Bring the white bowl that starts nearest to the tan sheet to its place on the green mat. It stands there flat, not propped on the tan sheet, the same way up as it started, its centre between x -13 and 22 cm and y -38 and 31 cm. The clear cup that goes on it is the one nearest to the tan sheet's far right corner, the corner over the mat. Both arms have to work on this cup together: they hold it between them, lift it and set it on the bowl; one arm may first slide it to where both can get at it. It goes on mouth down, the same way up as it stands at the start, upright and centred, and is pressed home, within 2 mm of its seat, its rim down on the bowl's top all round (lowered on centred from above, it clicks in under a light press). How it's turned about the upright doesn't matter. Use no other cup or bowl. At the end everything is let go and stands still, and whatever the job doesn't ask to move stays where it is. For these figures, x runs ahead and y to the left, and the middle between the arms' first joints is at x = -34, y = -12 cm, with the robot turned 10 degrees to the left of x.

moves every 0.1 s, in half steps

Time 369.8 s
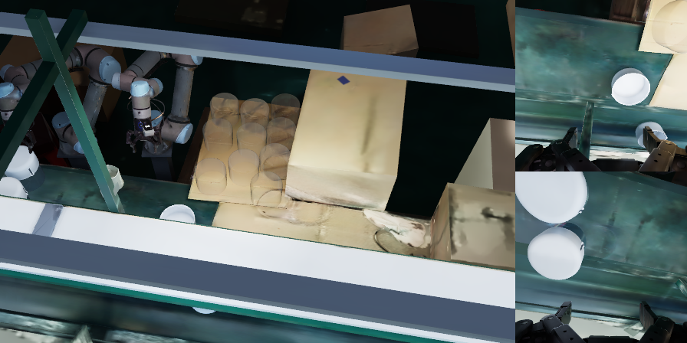C554 R240970616502588453600499503088 L379969616498587452600501496087

R523508498502504498500 L517508507502504498494
R543518495504508499500 L532518513504508499494
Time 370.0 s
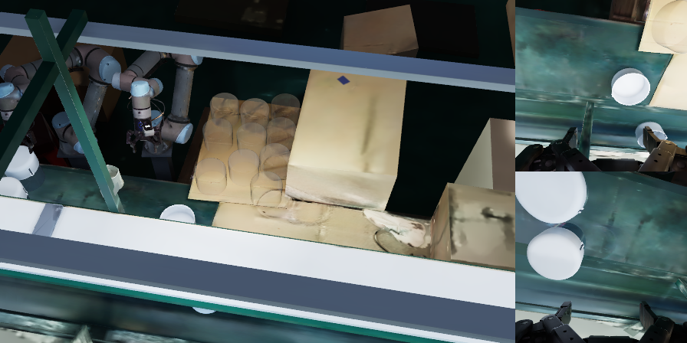C554 R241970616502588453600499503088 L380969616498588452600500496087

R586534491509516497495 L565536526509514497483
R622548487511524496495 L589550536513520496483
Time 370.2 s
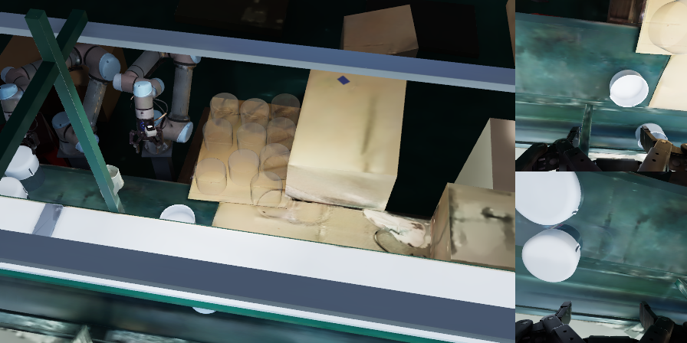C554 R245972616502589454600498500088 L383971617497588453600500493081

R657560482513530494491 L618566547517526495475
R681570480515536492491 L641576557521530495475
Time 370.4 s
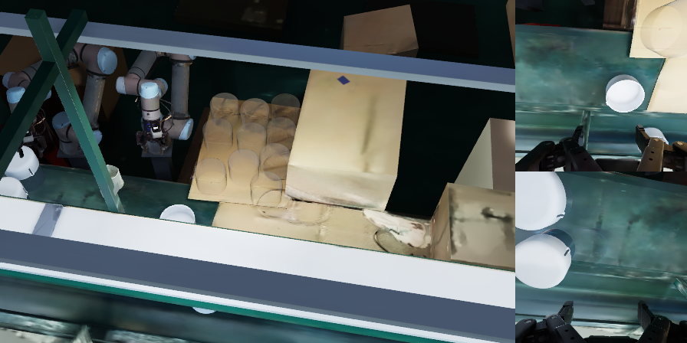C554 R254976615500590457600497494083 L390975620496590457599499488070

R698576479517538493491 L654584563523534494471
R706578478518540491492 L664588566523536494472
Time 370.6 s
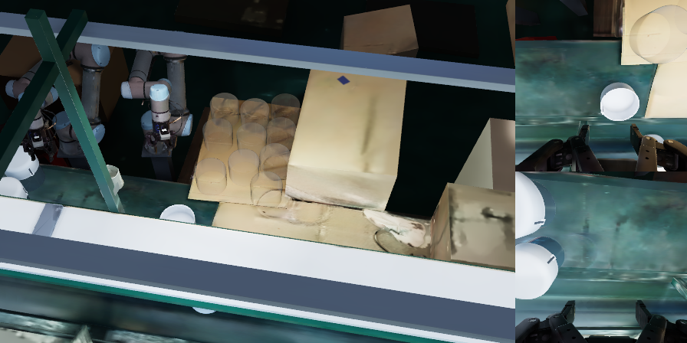C554 R265980613499592460599495486079 L399979623494592461598498481057

R712580479518540491491 L667590569523536494470
R714582479518540491492 L669592571523536494472
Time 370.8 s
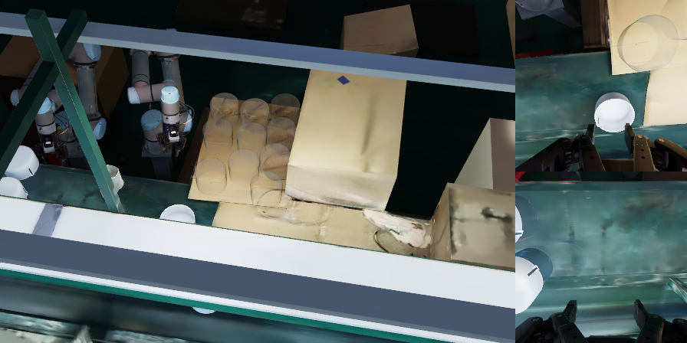C554 R278985612498593465597494477075 L409985627493594467597498474042

R716580479517540493491 L669592571523536494471
R716580479517540493492 L669590571523536494472
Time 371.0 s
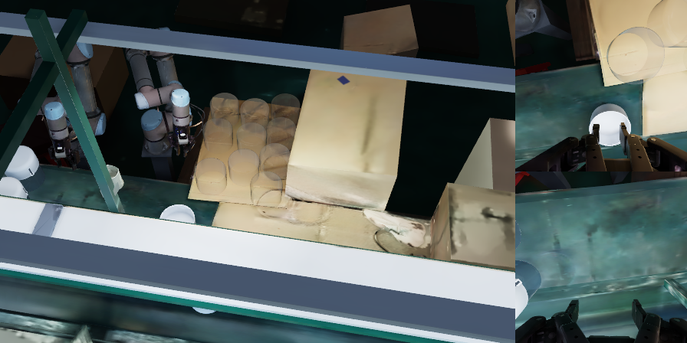C554 R291990611497595469595493469071 L419991631492596472594498467029

R718580480519542493492 L658582565521534495475
R718580480519542493492 L646576562521532495476
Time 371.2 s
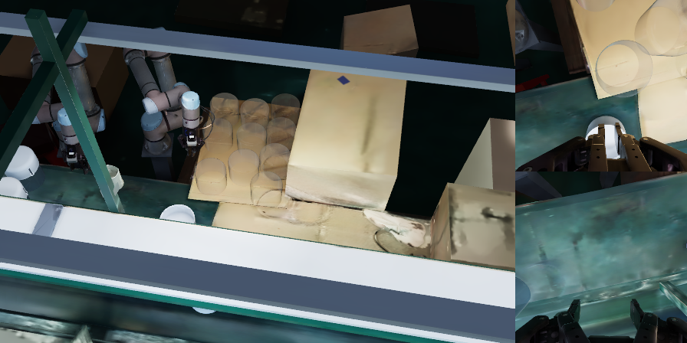C554 R303995609496596473592493461067 L429996635492597477592498460015

R718582480519542493492 L619562551517526497484
R718582480520542491492 L597550542515522496486
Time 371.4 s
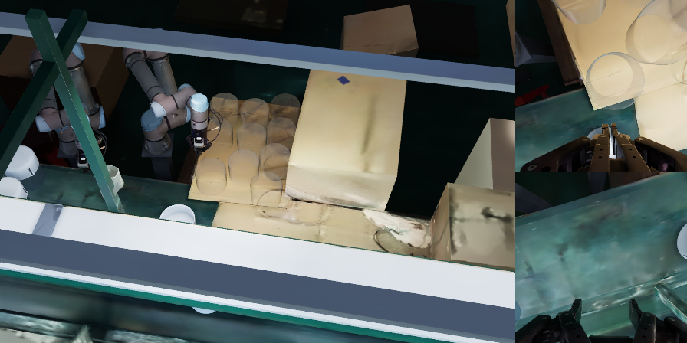C554 R317999608495597477588493452064 L437999639491598481589499454004

R716584479520540491491 L566534529509514497494
R716584479520540491492 L542522519506508499500
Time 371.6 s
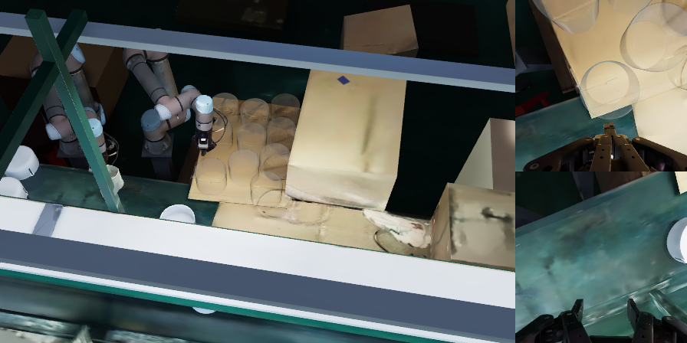C554 R329999607495598482583494445060 L441999641491598484587500451000

R718584480520540491491 L523512510
R718584480520540491492 L512506504
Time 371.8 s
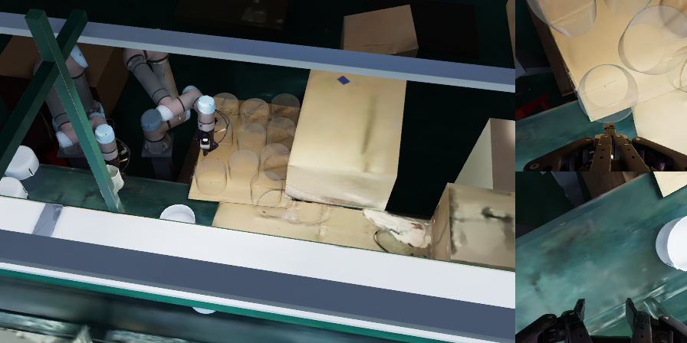C554 R342999605496599486578495438055 L443999641491598485587500451000

R718584480520542491492 L506502503
R718584480520542491492
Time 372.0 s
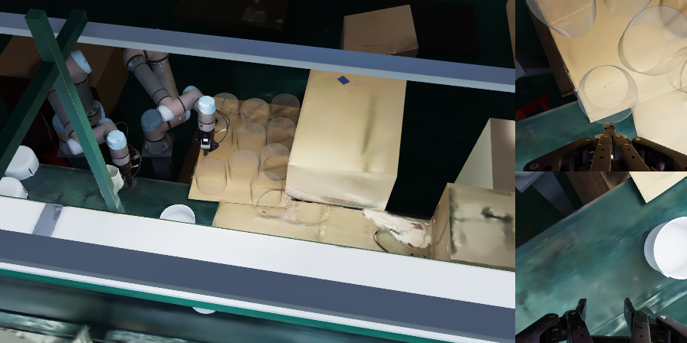C554 R355999604497599491572496431052 L443999642491598485587500450000

R708586480517538493492
R699588481517536493493
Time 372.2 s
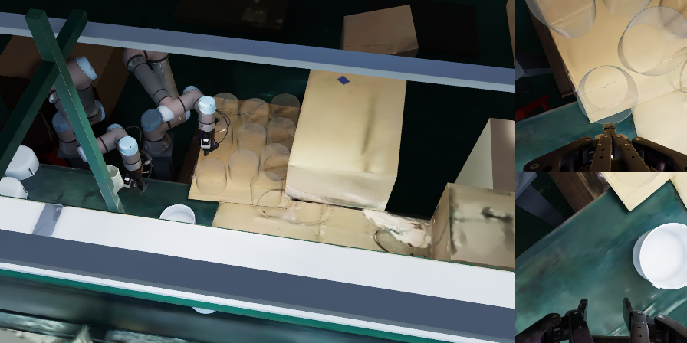C554 R368999602498600495566498425048 L444999642491599485587500450000

R673594483513528494495
R648600485511520496500
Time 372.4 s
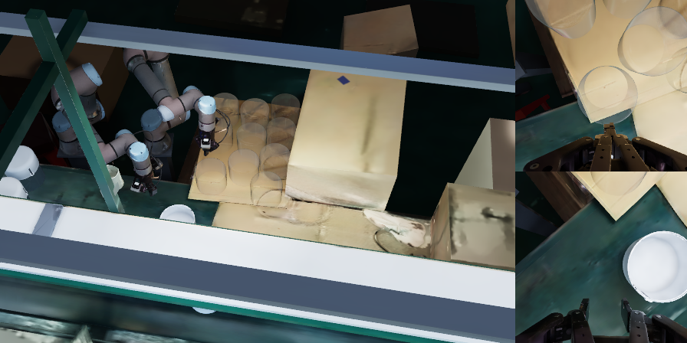C554 R379999601499600498561499421044 L444999642491599485587500450000

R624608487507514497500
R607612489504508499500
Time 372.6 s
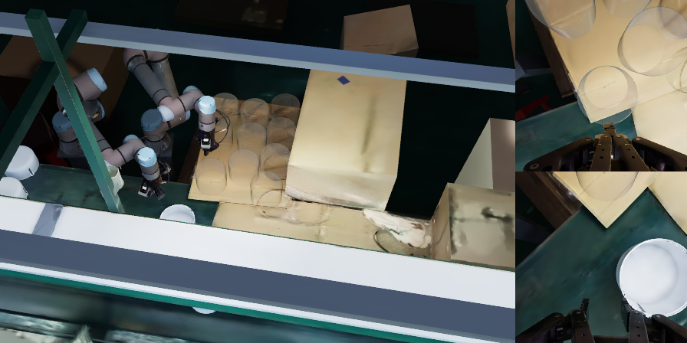C554 R387999601499600500559500419044 L444999642491599485587500450000

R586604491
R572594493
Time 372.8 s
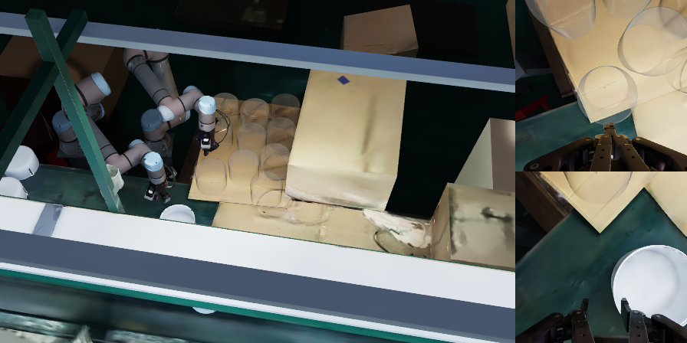C554 R392999600499600500558501418044 L444999642491599485587500450000

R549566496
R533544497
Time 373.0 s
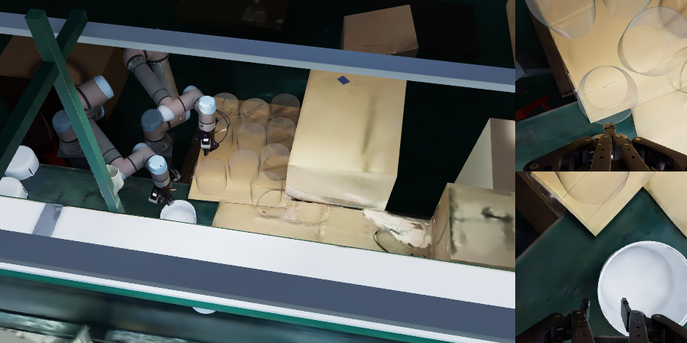C554 R396999600499600501557501418044 L444999642491599485587500450000

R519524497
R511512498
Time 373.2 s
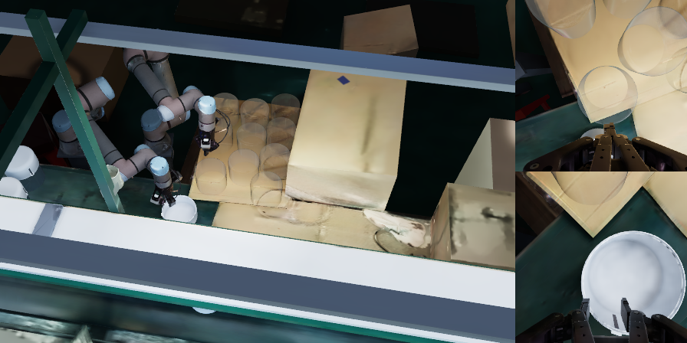C554 R397999600499600501557501418044 L444999642491599485587500450000

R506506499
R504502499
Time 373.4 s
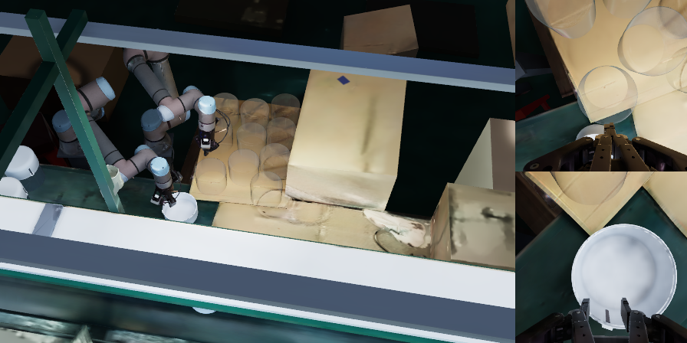C554 R397999600499600501557501418044 L444999642491599485587500450000

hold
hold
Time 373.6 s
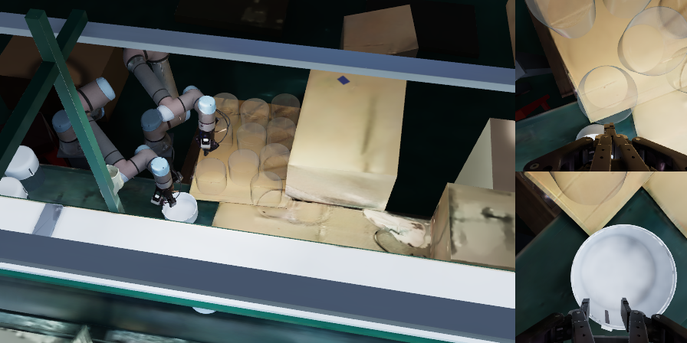C554 R398999599499600501557501418044 L444999642491599485587500450000

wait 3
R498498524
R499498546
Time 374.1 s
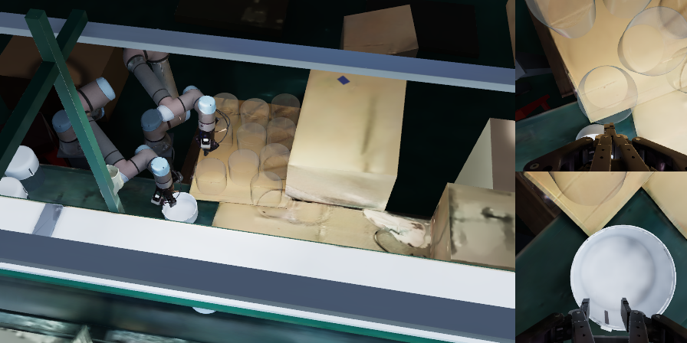C554 R398999600499600501557501418044 L444999642491599485587500450000

R498500579
R498498603
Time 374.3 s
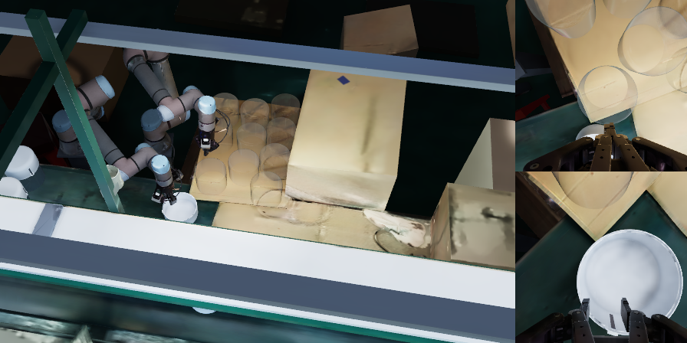C554 R398999604499600501557501418044 L444999642491599485587500450000

R497516595498500500494
R497532581498500500494
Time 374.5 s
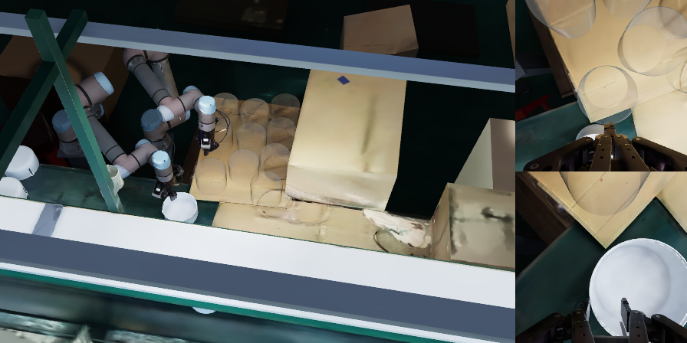C554 R398999610499600500557501418044 L444999642491599485587500450000

R497550554500500500492
R497562532
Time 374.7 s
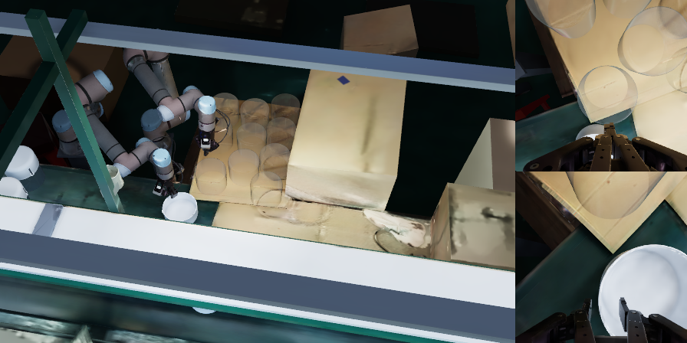C554 R398999614500600500557500418039 L444999642491599485587500450000

R497566518
R496568510
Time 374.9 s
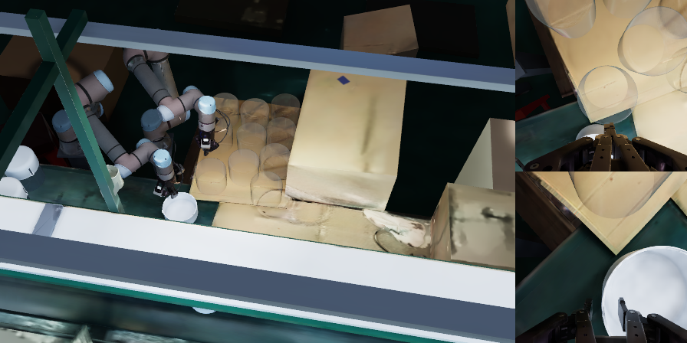C554 R398999615500600500557500418036 L444999642491599485587500450000

R497562506
R497550504
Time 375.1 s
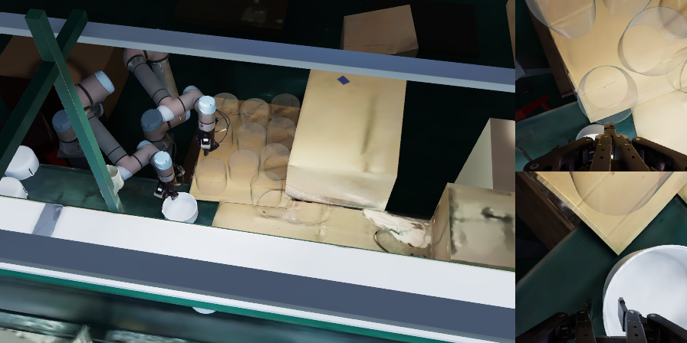C554 R398999615500600500557500418036 L444999642491599485587500450000

R498534502500500500464
R498522502500500500464
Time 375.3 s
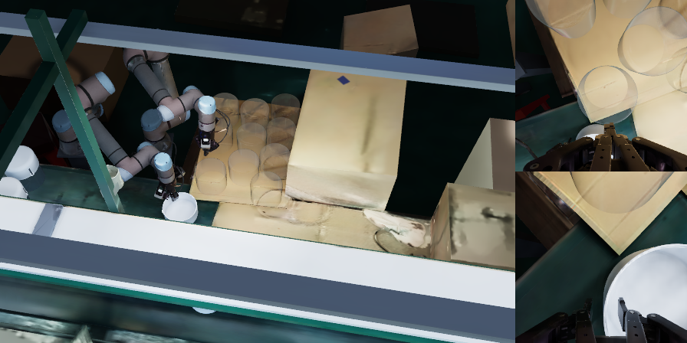C554 R397999616500600500557500418036 L444999642491599485587500450000

R498512502500500500464
R498508502
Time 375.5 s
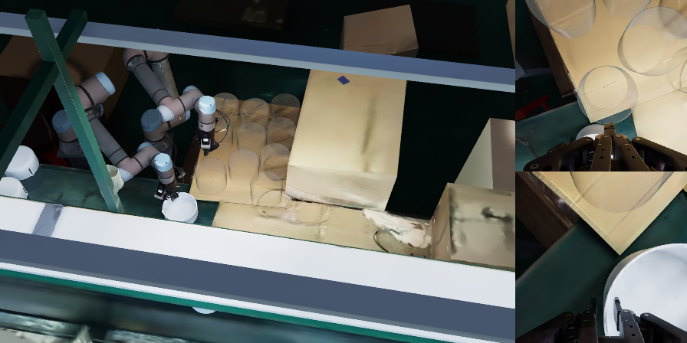C554 R398999615500600500557500418017 L444999642491599485587500450000

R498504502500500500476
R498504502500500500490
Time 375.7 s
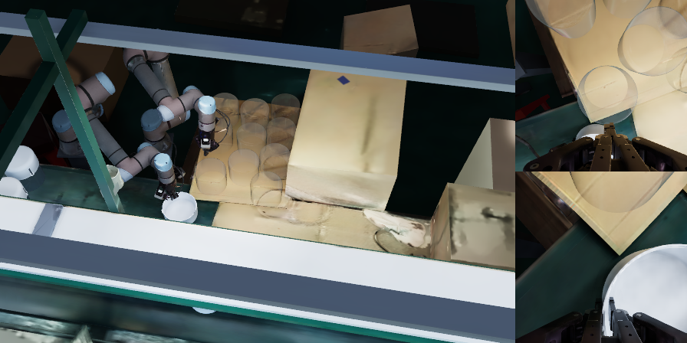C554 R398999616500600500557500418010 L444999642491599485587500450000

R498502502500500500490
R498502502500500500490
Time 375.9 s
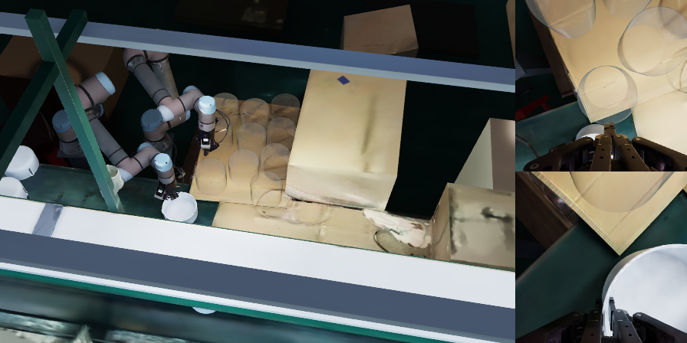C554 R398999616500600500557500418010 L444999642491599485587500450000

hold
hold
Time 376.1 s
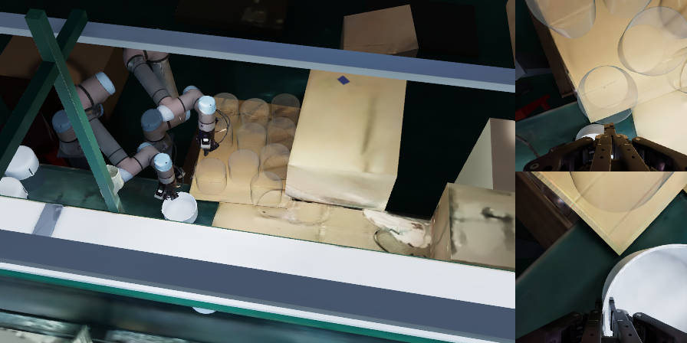C554 R398999616500600500557500418010 L444999642491599485587500450000

R495482503
R491462505
R473450518
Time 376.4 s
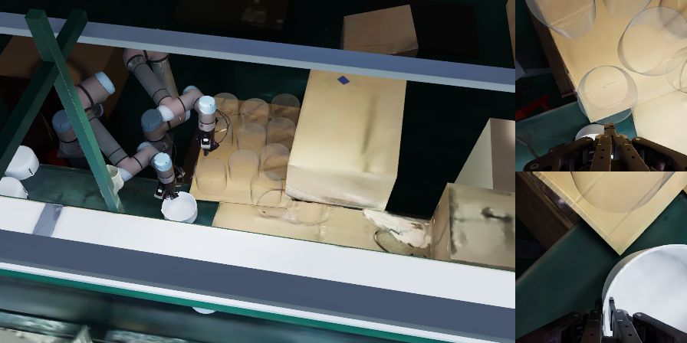C554 R397999616500600500557500418010 L444999642491599485587500450000

R455438529
R426450547
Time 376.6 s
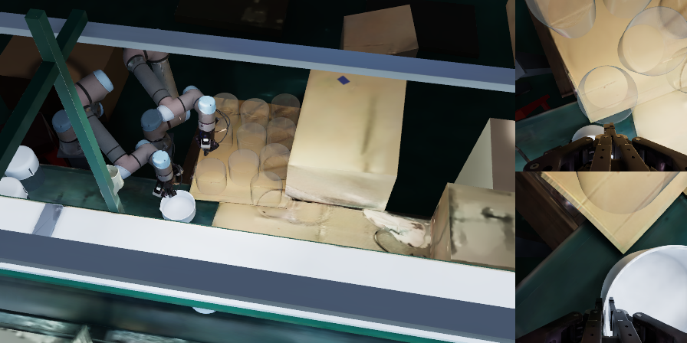C554 R395999618500600500557500418010 L444999642491599485587500450000

R401464565
R380480578
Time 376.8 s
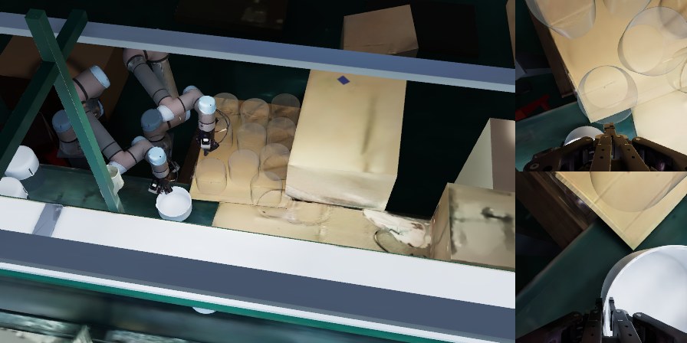C554 R389999621500600500557500418010 L444999642491599485587500450000

R367488586
R371494585
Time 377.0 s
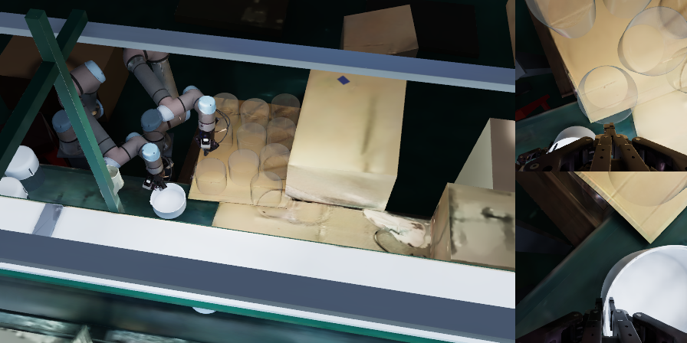C554 R381999626500600500557500418010 L444999642491599485587500450000

R376496580
R401504563
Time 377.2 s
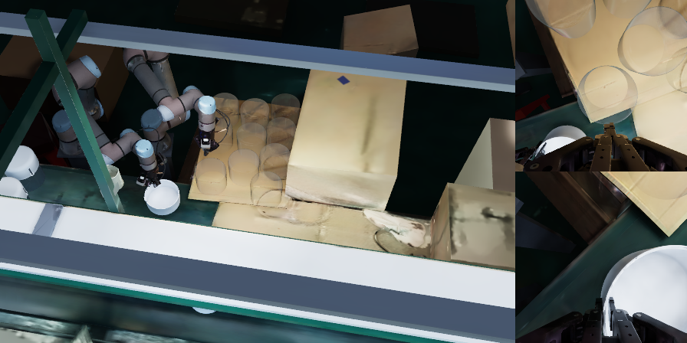C554 R374999631500600500557500418010 L444999642491599485587500450000

R423512549
R450522533
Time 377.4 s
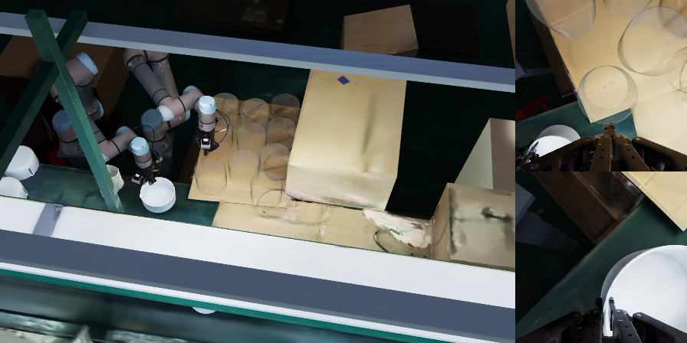C554 R369999635500600500557500418010 L444999642491599485587500450000

R469528519
R482532509
